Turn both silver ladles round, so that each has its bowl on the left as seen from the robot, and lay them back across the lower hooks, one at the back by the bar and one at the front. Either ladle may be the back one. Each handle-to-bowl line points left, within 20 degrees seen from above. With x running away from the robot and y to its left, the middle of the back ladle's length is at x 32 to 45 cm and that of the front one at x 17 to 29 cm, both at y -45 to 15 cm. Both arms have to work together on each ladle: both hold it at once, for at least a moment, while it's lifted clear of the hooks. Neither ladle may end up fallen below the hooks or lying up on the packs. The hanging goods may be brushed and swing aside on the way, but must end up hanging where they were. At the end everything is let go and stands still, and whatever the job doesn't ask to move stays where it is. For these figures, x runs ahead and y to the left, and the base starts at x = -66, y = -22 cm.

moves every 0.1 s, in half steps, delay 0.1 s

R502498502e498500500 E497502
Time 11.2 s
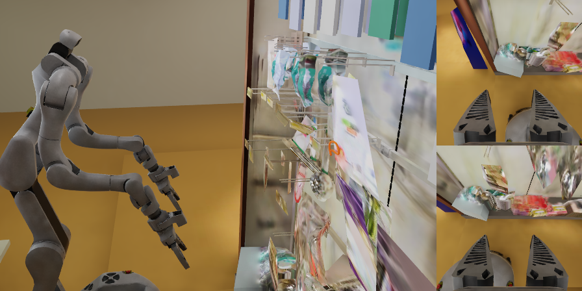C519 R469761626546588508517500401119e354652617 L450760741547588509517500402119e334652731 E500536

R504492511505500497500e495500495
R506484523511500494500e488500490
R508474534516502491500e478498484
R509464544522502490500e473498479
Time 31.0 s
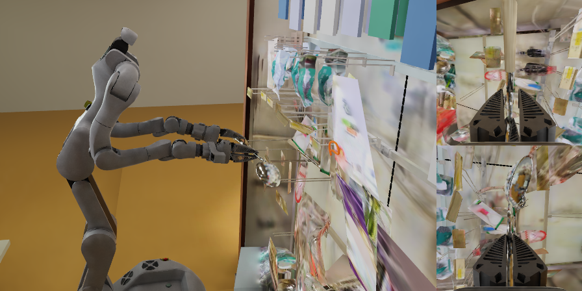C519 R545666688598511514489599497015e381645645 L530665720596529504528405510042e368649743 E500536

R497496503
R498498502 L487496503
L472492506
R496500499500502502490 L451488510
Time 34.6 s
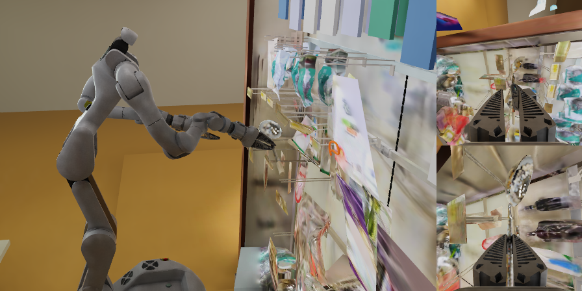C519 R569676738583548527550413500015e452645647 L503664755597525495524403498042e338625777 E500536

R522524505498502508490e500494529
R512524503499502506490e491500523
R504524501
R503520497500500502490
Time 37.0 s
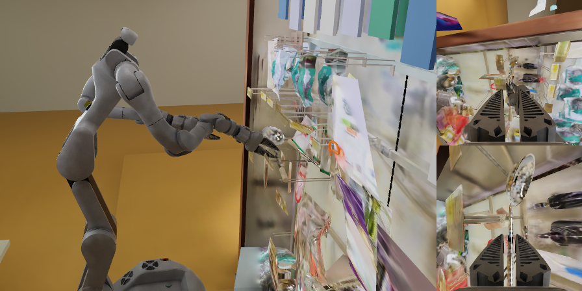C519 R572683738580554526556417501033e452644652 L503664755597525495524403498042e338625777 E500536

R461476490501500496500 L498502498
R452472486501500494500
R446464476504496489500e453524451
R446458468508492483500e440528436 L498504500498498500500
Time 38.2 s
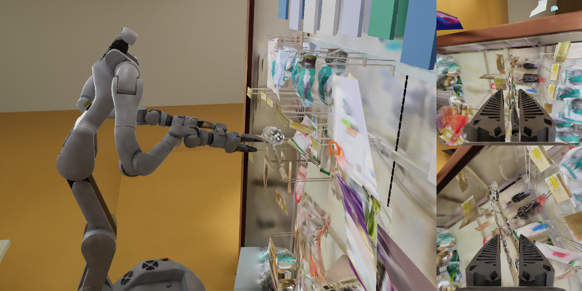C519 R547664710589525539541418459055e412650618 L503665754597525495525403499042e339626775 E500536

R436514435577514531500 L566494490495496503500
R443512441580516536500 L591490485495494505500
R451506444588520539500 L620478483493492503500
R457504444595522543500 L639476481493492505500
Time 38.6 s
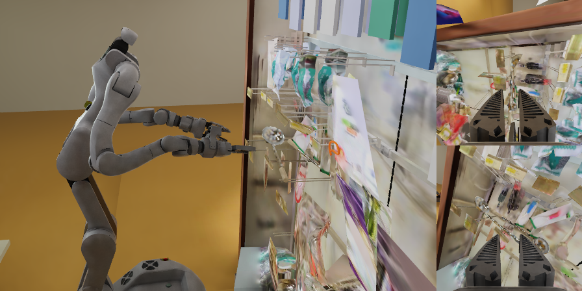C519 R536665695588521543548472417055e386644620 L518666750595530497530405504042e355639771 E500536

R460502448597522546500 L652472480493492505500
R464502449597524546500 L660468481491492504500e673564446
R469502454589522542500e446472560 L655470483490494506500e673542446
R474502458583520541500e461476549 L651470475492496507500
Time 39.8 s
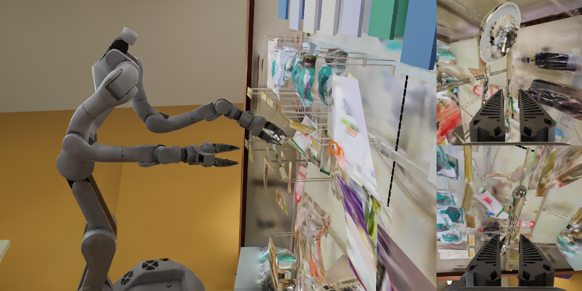C519 R522663676588518544489598483055e364634643 L582669743586550501550414513042e427646758 E500536

R493508492510504508500e494496482 L549516500498500510500
R497508495e493496474 L534508501497500505500
R496508499 L516502499
R498506500 L508496500
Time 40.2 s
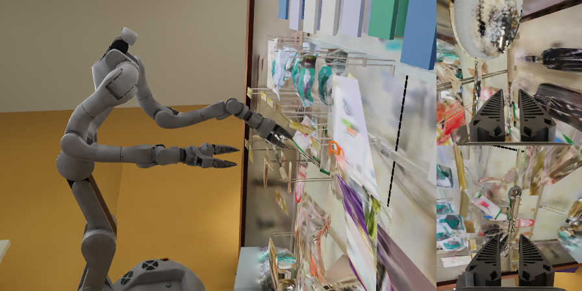C519 R522664675588519543484598490055e363633642 L590673743583556501555418514042e437640758 E500536

R498504502 L502496498
L502496498
L502496498
L502496498
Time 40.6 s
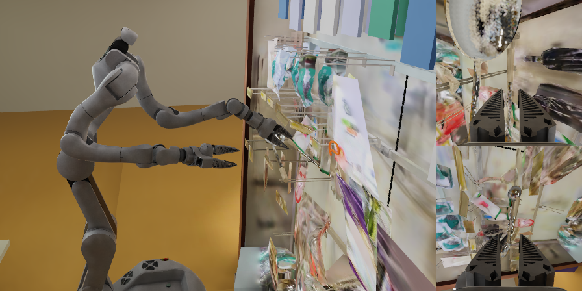C519 R521664675588519543483598490055e363633641 L590673743583556501555418514042e437640758 E500536

L502496498
hold
hold
hold
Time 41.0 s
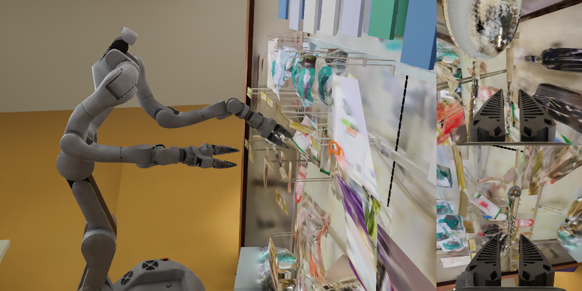C519 R521665675588519543483598490055e363633641 L590673743583556501555418514042e438640758 E500536

hold
L508506500
L518514500
L533526499502500502500
L546532498501500504500
Re499500484 L551532499
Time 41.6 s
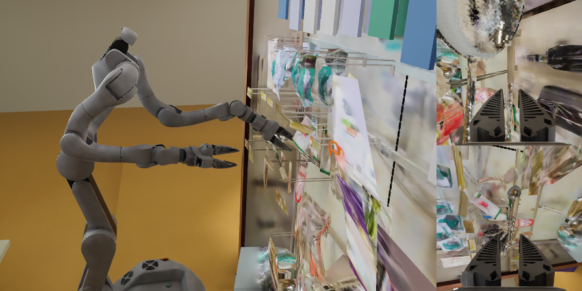C519 R521665675588519543483598490055e363633641 L596678743582557501557419514042e443636758 E500536

Re499500484 L553530499501502504500
L541524499e551450509
L533512499
L517506508502498500460
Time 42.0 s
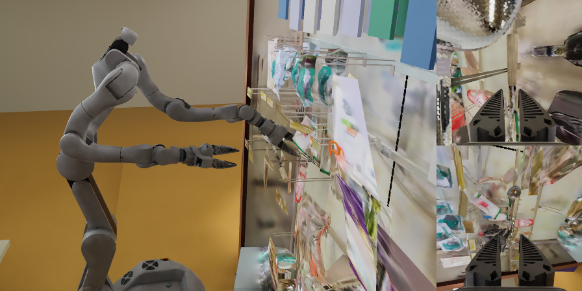C519 R521665675588520543483598490055e363633639 L604683742581559499558420514042e451629759 E500536

L505502507502498500460
L502498502502500500475
L500500502502500500480
L500500502500500500480
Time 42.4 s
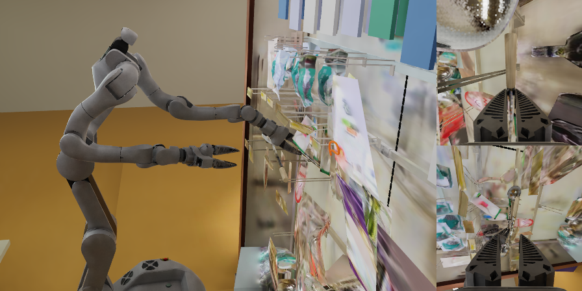C519 R521665675588520543483598490055e363633639 L605684743581559500558420514021e453626759 E500536

L500500502500500500480
L498494500504502501490
L498486500508504500490
L500480500513504499490
L502478502513506499490
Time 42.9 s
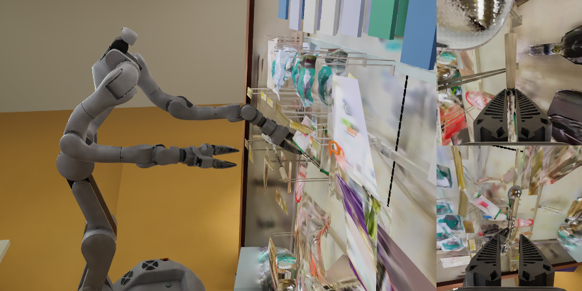C519 R521665675588520543483598490055e363633639 L605682742581559501559419509021e453626759 E500536

L501486496509506498490
L500490492507506495490
L498496481505506495490
L497498477503506495490e494506507
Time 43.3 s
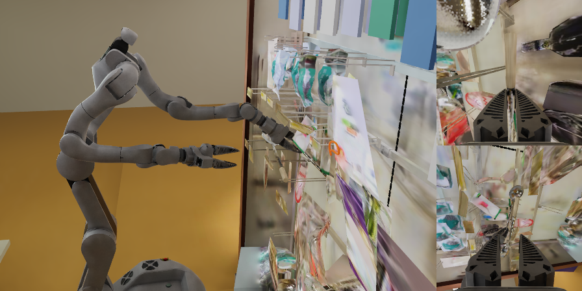C519 R521665675588520543483598490055e363633639 L605680740581558501558419504021e452627760 E500536

L493498476503502497490e496504501
R500500500500498498500 L491500486500496498490
L487502485498492500490
L485504476500492500490
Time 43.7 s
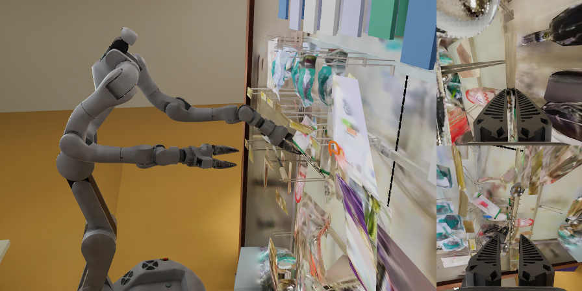C519 R521665675588519544483598491055e363633639 L603681735582557502557418503021e451628759 E500536

R503496497 L484502478498494500490
R502496498 L486500481494498501490
L488496487490500498490
L490494490486502497490
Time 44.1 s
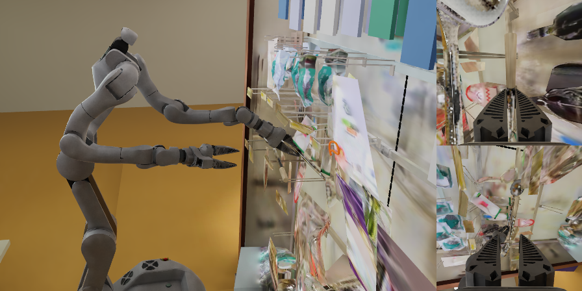C519 R521665675588519544483598491055e363633639 L600681732582557502557418507021e449630756 E500536

L486492491489504496490e477518522
L481488494493506494490e475520523
R502500500 L466480497498506491490
L453472492501506488490
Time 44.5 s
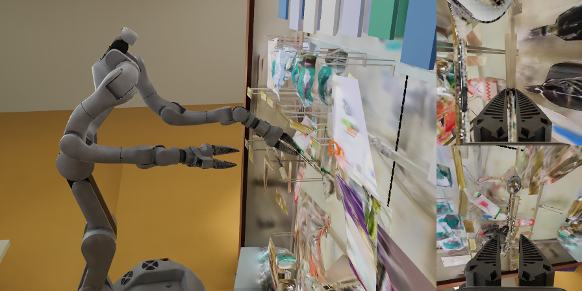C519 R521665675588519544484598490055e363633639 L596677729585553495553416510021e443636759 E500536

R510500502 L439470487501506486490
R518498504502502502500 L432470485503506484490
R533496507501504506500 L425474488502504482490
R547492510501504506500 L421478487502502480490
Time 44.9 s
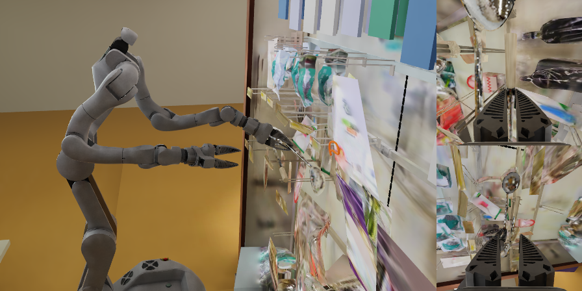C519 R525665675588521543481598490055e367636640 L584670726590543492544410508021e428644762 E500536

R560486517503504507500 L413484487503500478490
R565486520503506507500 L406486490501498478490
R563488520503504505500 L401494495503498478490
R558490517e554532506 L401498495502498480490e378522486
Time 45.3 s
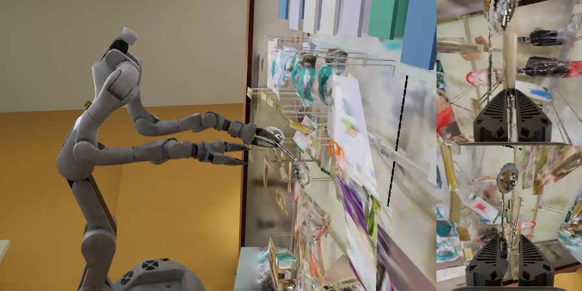C519 R535663678588524541477597492055e375641643 L570665723595530493530405508021e411650762 E500536

R553498518e551526501 L395504504505496478490e374514485
R549504521 L388504506505494478490
R546510522 L389508511508494481490
R546512524 L396506516508494481490
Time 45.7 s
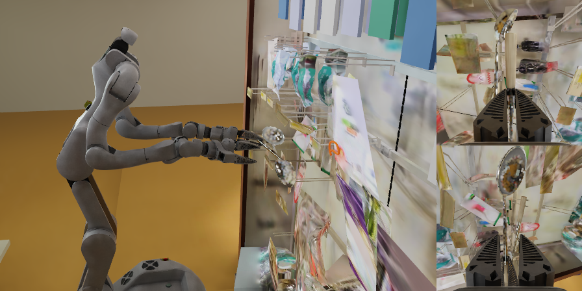C519 R545663681588524541477597493055e384646644 L550664724599514496514401505021e388653761 E500536

R535512520 L421506516507494485490
R525510516 L443506510506496491490
R512508509 L471502504
R505504505 L489498502e485498493
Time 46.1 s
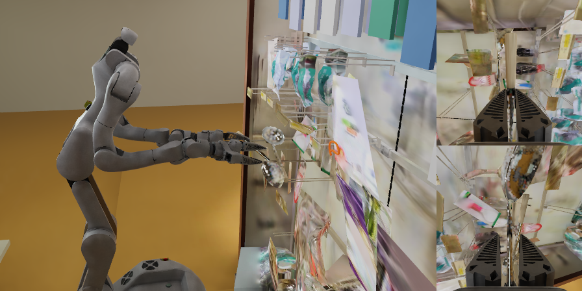C519 R551665684588524541477597493055e390649646 L536665727600506500506400502021e375651761 E500536

R499502504 L498494502e494500490
R499504504 L500494500
L500492500
L500492502
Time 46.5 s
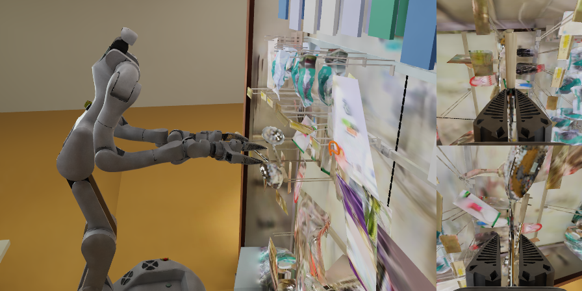C519 R551665684588524541477597493055e391649646 L536666726600506500506400502021e373650760 E500536

L500494500
hold
hold
hold
